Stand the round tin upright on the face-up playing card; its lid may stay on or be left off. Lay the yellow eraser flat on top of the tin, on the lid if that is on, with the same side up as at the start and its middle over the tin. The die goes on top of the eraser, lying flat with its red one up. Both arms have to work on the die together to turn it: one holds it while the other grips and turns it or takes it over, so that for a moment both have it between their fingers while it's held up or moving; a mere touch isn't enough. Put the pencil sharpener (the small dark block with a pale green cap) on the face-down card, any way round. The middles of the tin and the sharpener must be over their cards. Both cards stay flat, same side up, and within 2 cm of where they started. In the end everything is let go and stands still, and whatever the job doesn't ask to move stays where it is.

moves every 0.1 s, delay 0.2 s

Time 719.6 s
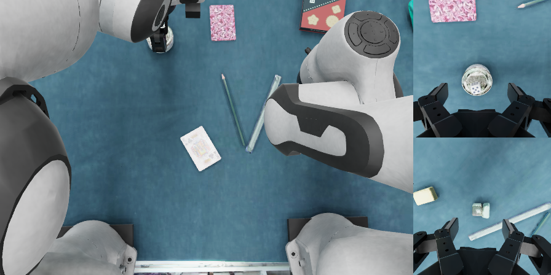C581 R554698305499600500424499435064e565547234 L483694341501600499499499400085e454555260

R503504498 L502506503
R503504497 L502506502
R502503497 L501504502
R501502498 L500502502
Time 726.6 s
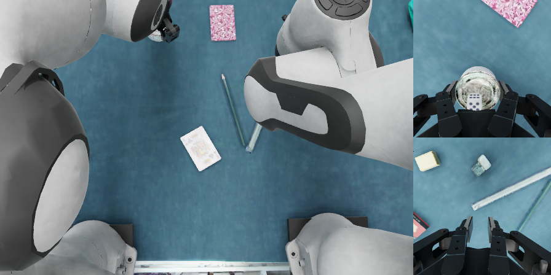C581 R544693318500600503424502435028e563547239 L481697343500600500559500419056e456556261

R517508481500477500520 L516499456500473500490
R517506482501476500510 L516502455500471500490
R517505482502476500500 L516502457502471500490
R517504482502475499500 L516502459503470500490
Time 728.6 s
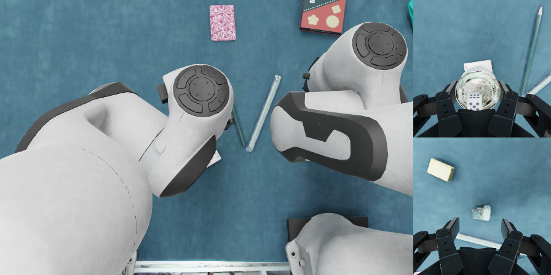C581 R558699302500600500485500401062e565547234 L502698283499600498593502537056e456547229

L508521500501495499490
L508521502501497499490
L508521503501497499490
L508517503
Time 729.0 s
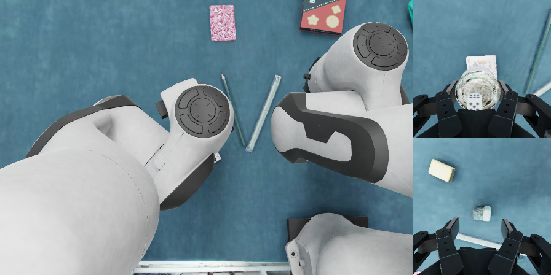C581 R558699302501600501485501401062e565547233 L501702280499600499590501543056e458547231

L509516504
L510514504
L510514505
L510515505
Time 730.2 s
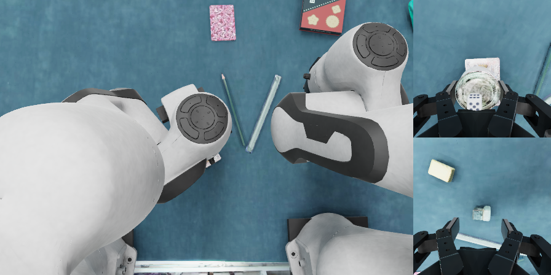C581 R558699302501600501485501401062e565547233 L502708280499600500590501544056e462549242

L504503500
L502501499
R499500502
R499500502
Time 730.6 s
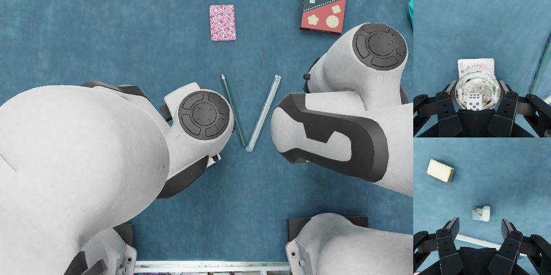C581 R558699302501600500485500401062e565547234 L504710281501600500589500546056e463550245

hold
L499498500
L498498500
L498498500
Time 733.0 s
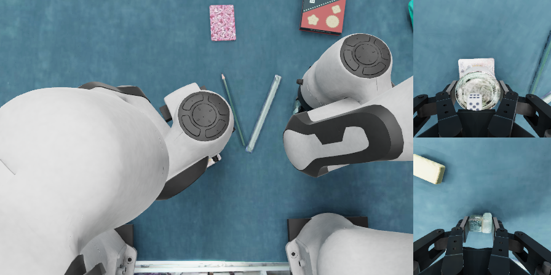C581 R558710303500600500482500402032e570550253 L504709281501600500589499546056e462550245

R501471499500500500468
R500458500e474486428
R501447500500497498490
R494448508501497497490
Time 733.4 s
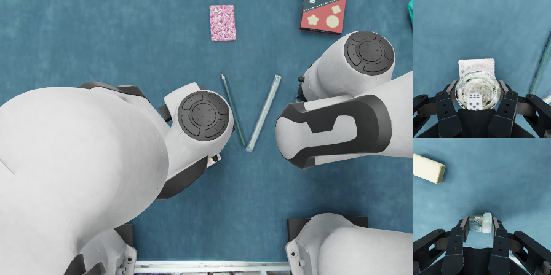C581 R557709303498600499480499402032e568550250 L503709281501600500589499546056e462550245

R485454515501497498490
R476469522501497498490
R470482526
R467493529
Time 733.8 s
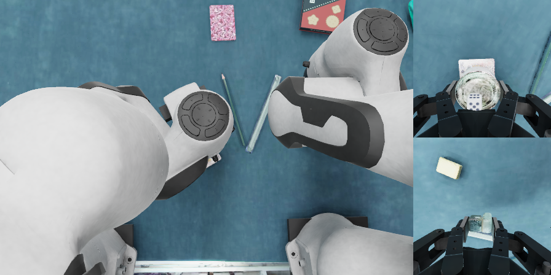C581 R556696307500600501482501402032e564547235 L503709281501600500589499546056e462550245

R467500530497500500490
R467504533496501500490
R468507534495501501490
R467507535496501501490
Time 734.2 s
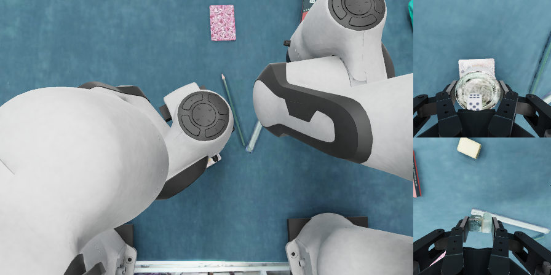C581 R548693316501600504483504401032e563547237 L503709281501600500589499546056e462550245

R467507536496501501490
R466506536496501500490
R466506535496501500490
R465505535496501500490
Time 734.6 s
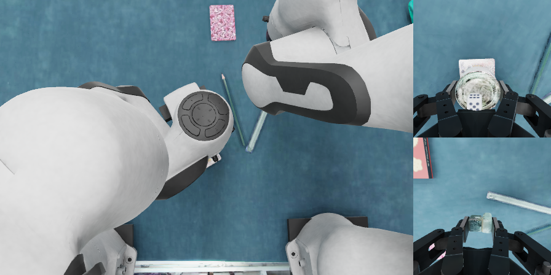C581 R540694326500600503483503402032e565549248 L503709281501600500589499546056e462550245

R464505535496500500490
R463505535497500499490
R464505536497500499490
R465507535497500499490
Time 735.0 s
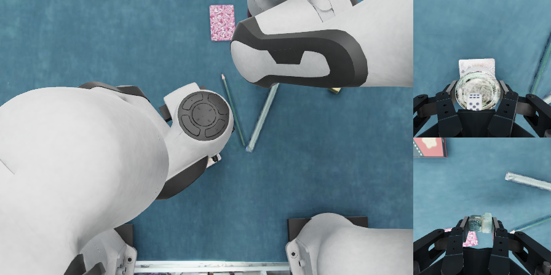C581 R531695338499600502482502402032e568553260 L503709281501600500589500545056e462550245

R466508535497500498490
R475507525497500498490
R479514520497500498490
R484518515498500498490
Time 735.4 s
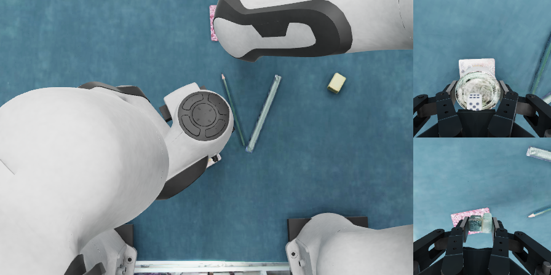C581 R522697348498600502483502402032e567558270 L503709281501600500589500545056e462550245

R486520512498500498490
R488514508
R490513506
R492510504
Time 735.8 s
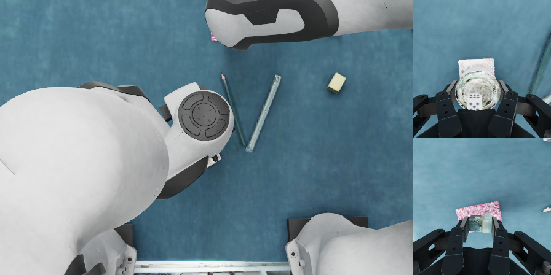C581 R518702352498600501483500402032e567563277 L503709281501600500589499545056e462550245

R493509503
R493509502
R492508502
R492508502
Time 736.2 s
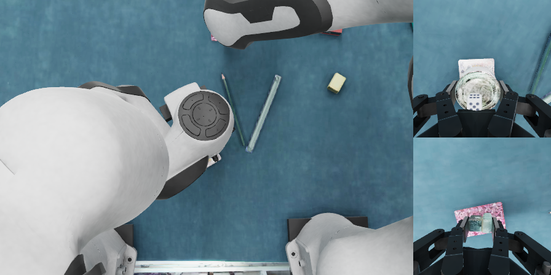C581 R518706353499600499482499402032e566566281 L503709281501600500589499545056e462550245

R492508503
R492506503
R492503503
R492500503
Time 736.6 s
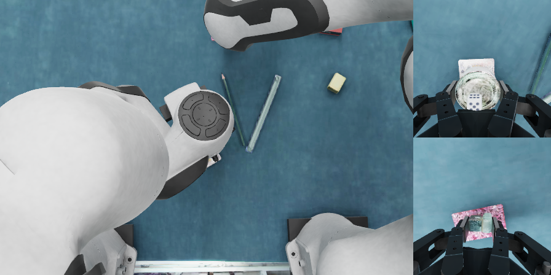C581 R518709353499600499482499402032e566568282 L503709281501600500589500545056e462550245

R492499503
R492499503
R493499502
R495499501
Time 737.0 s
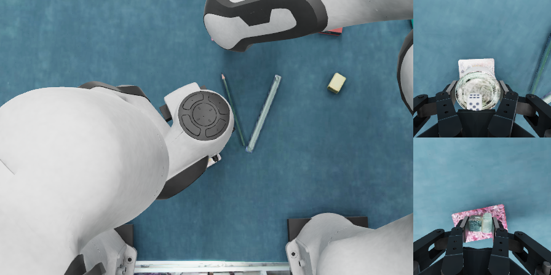C581 R518710353500600499482499402032e565568283 L503709281501600500589500545056e462550245

R498499501
hold
hold
hold
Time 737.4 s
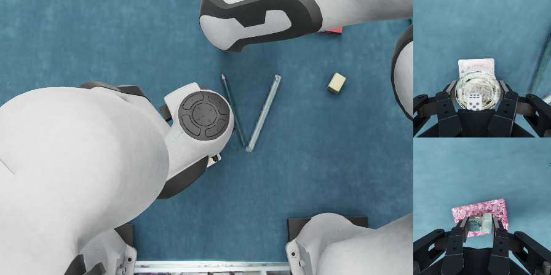C581 R516710354500600500483500402032e564569283 L503709281501600500589500545056e462550245

hold
hold
hold
R500499499500500500524 L500500500500500500526
R500499499500500500524 L500499500500500500526
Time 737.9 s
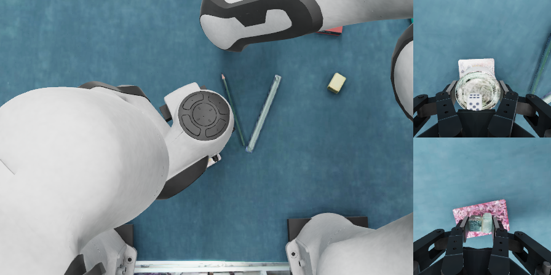C581 R516710354500600500482500402032e564569283 L503709281501600500589500545056e462550245

R500485499500500500524 L500491500500500500526
R500471499500500500516 L500483500500500500519
R501458498500500500507 L500476499500500500510
R504448495 L498471499
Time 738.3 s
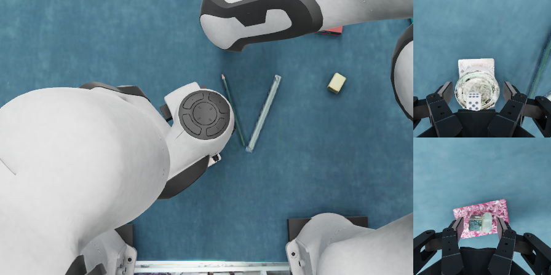C581 R516709354500600500482500402053e564568282 L504709281501600499589500546077e462550244

R514449488498495499500 L497474496
R523455481498489499500 L496480493
R533470473497482499500 L496487491
R541483466497477498500 L494492492
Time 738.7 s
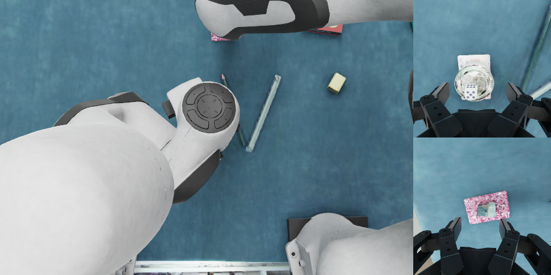C581 R515699356499600502482502402056e565564278 L505704281501600498589500546082e461548237

R545492462497475498500 L493495494
R546497460497473499500 L493496496
R545497461498473500500 L493496496
R544497463500473501500 L493496496
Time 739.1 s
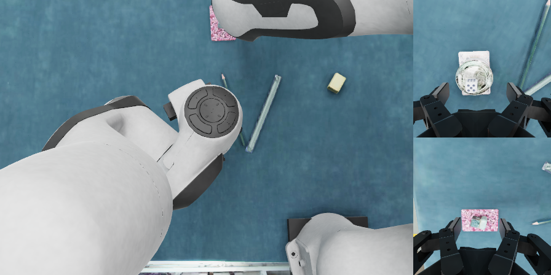C581 R525693351500600501505501400056e569558270 L506702280501600499589500545082e459548233

R544497464501472500500 L494496497
R544496464501472500500 L495497498
R544496464501472500500 L497498500
R544496464501472500500
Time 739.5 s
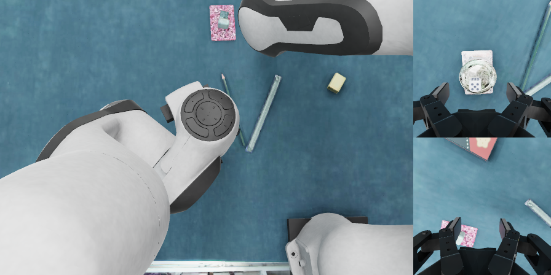C581 R537694344500600499531499405056e571555263 L504701279501600499589500545082e459547231

R545497465501472500500
R545497465501473499500
R545498465501473499500
R544498466501472499500
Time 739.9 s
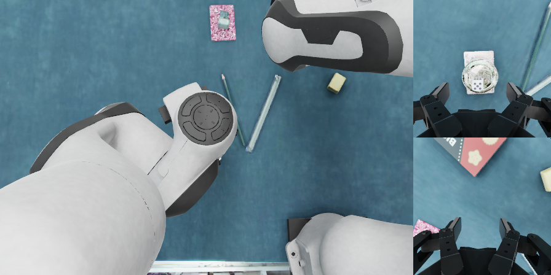C581 R548694338499600499553500415056e572552257 L504701278501600500589499545082e458547229

R544500466502472499500
R545501467502472499500
R543504469502479499500
R539505472501486499500
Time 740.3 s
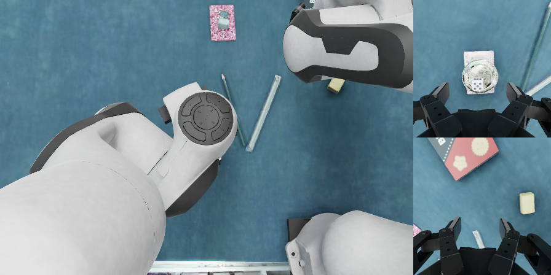C581 R561695330499600499576500435056e571550251 L504701278501600500589499545082e458547229

R533506475501492499500 L501501500
R523503481501495499500 L502501500
R518503484501497499500 L502501500
R516503485 L502501500
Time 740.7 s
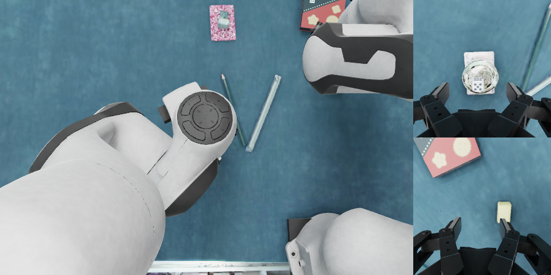C581 R571697324499600499585500447056e571549248 L503701279501600500589500545082e458547229

R516503486 L502501500
R516504486 L502501500
R516504487
R515504487
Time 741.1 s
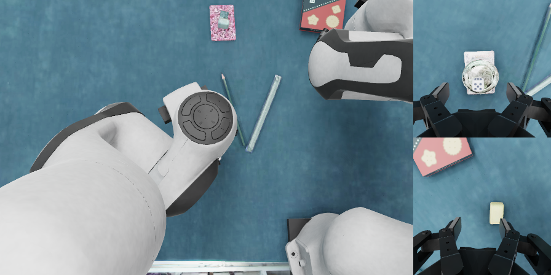C581 R574699322499600499585500447056e572549248 L504701278500600500589500545082e458547229

R515504488
R514504488
R512504490
R509503491
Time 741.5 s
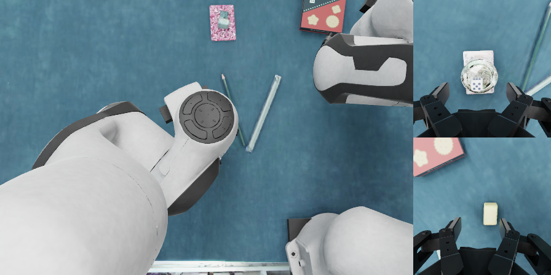C581 R577700320500600500585500447056e573549248 L504701278501600499589500545082e458547230

R507502492
R506502493
R506502493
R506502493
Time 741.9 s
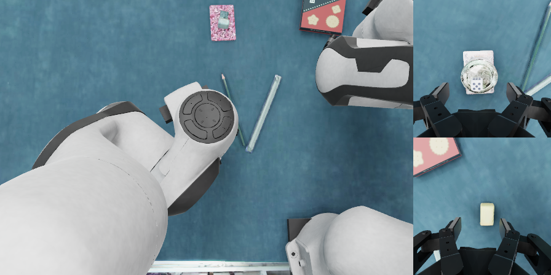C581 R578700320500600500585500447056e573549248 L504701278501600499589500545082e458547230

R505502493
R504501495
R502499497
hold
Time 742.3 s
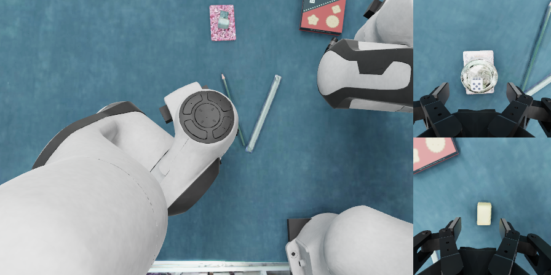C581 R579701318500600500586500448056e573549248 L504701278501600499589500545082e458547230

R500498501
R500498501
R500498501
R500498500
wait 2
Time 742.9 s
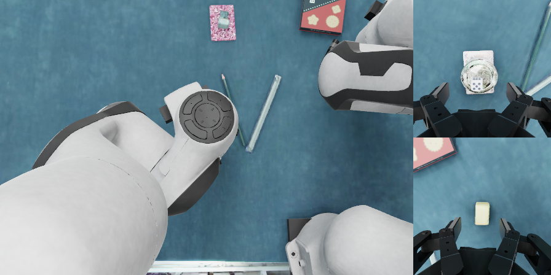C581 R580701318500600500586500449056e573549248 L504701278501600499589500545082e458547230

hold
hold
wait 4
R499511500 L498499501501500500460
R500522501 L497498501501500500460
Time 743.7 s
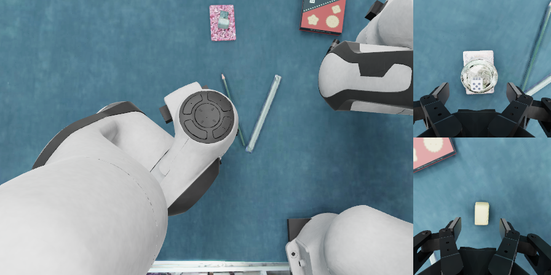C581 R580701318501600500586500449056e573549248 L504701278501600499589500545082e458547230

R500528501 L497498501501500500462
R500533502500502502500 L497498501501500500472
R499531503500503503500 L497498500501500500482
R497526505500503503500 L497498500501500500491
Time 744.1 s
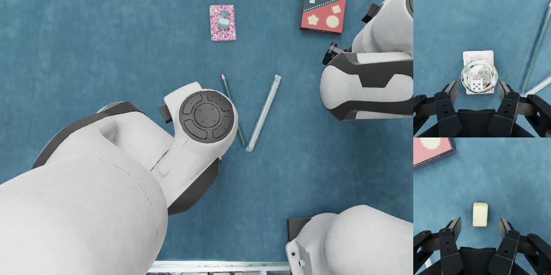C581 R580703317503600500587498450056e575549250 L504701279501600499589500545054e458547230

R496518507500502502500 L498498500
R495512509 L498498500
R496509509 L498498501
R497507509
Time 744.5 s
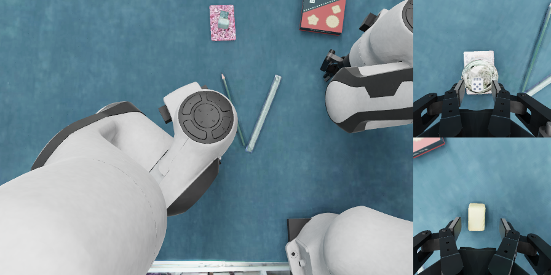C581 R581709316501600500586499449056e580552256 L504701279501600500589500545040e458547230

R498507508500501501460 L499499500500500500460
R499507508500502501460 L500500500500500500460
R499507507500501502460 L501500500499500500464
R499506505500501501460 L501500500499500500474
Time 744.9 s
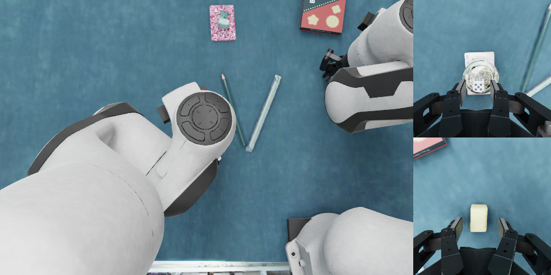C581 R580709317501600500586499449047e580552257 L503700279501600500589499545031e458547229

R499504503500500501467 L501500500499500500483
R499501501500500500476 L501500499499500500484
R499487501500500501476 L500489500499501500484
R499472501500500501476 L500478502
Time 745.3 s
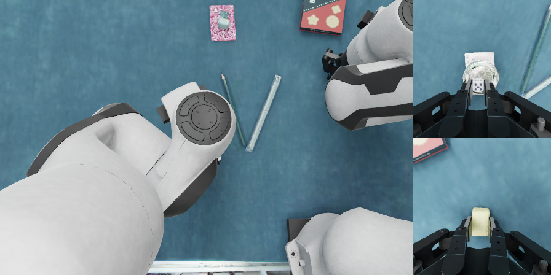C581 R580710318501600500586499448024e581553258 L503700279501600500589499546016e458547228

R498458499 L498471506499497498490
R500447494 L497467510500493494490
R493448485499502496490 L494470514500488490490
R484453477499507496490 L492476515499484487490
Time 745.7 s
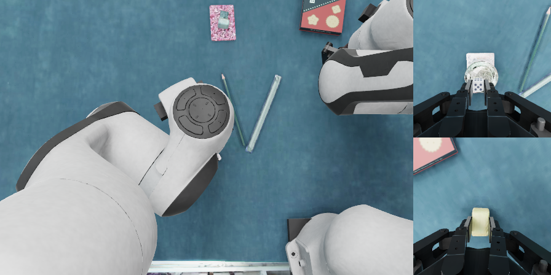C581 R577706320497600501584503446023e578551255 L503696280502600499587499549016e455547224

R473467469499511496490 L488482516497482486490
R466478463498513497490 L487486516496481486490
R463487461498515497490 L487487517495481485490
R462491461498517497490 L489487518494482485490
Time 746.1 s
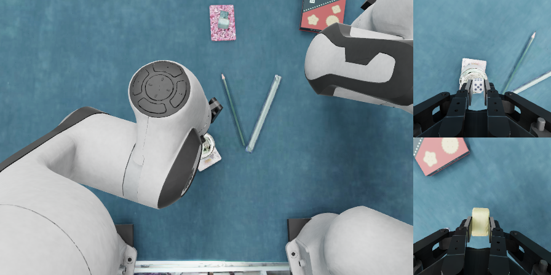C581 R571695319497600501580503440023e567547241 L500689286515599501576488563016e449546217

R463492462499517497490 L490487518493482484490
R464492464499518497490 L492487518493482484490
R465492465499518497490 L494486520492482484490e493500502
R466492465499518497490 L495485521491482484490e496500504
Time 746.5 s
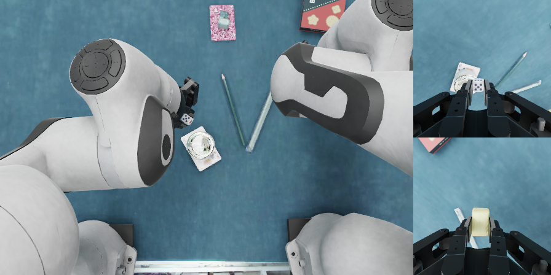C581 R557693312497600501569502428023e559547232 L495686292529596501558481579016e444546217

R467492466499518497490 L494485524490482484490
R468493466499518496490 L491485526490482483490
R468493467500518496490 L490485527489483483490
R469494468500518497490 L489487527488483484490
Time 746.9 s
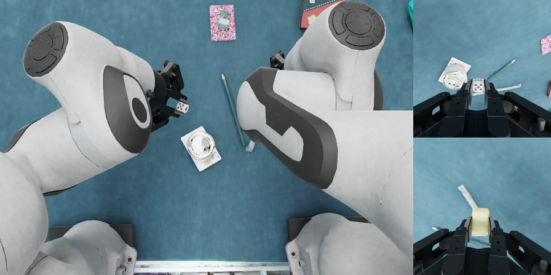C581 R543692305497600500555501417023e555548224 L493682298544590500538481591016e442546218

R469494469500518497490 L489488528487484484490
R470495469500518497490 L488490529486484484490
R470495470500518497490 L488492530485484485490
R468495471500518497490 L487494530484484485490
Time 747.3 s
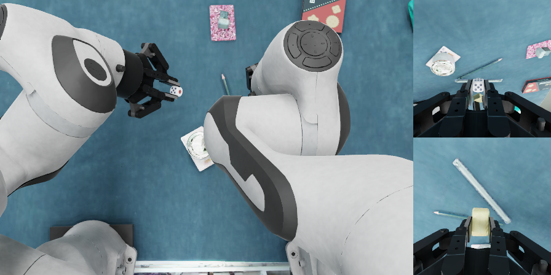C581 R530691298498600500540501408023e553549216 L490677304559581501518486597016e440546220

R467495473500518498490e486514458 L491498523487489490490
R466495474500518498490e486515460 L494502516491493495490
R466495475500518498490 L498504509494497498490
R467495476500518497490 L500504506495498499490
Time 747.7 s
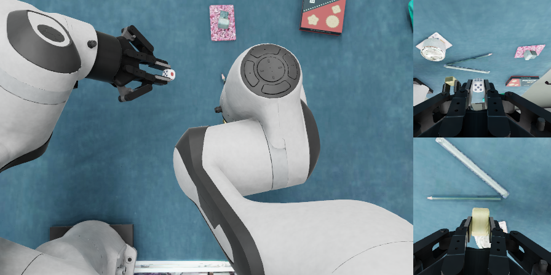C581 R518690290498600500523501403023e551551209 L486674311570571502503495600016e440546225

R480496482499513497490 L500503504496499499490
R485505484499512498490 L500503504496499500490
R489513487499511498490 L499503504497499500490
R493516489499509498490 L499503503
